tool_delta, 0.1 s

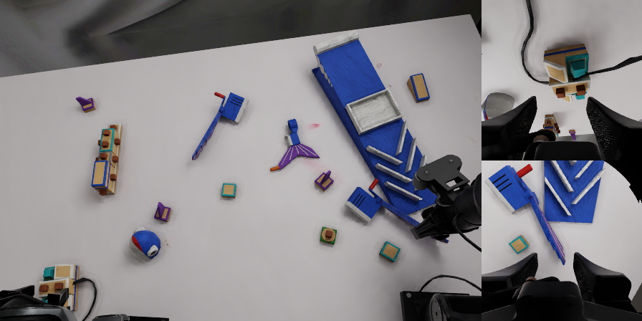R 302 721 194, 0 99 13, 92 -5 39, 48. L -464 756 71, 0 87 49, -100 -5 8, 66. Camera 843, -9 91 41, 99 10 0

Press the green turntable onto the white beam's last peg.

R512530487498503523499 L480489494505500526488
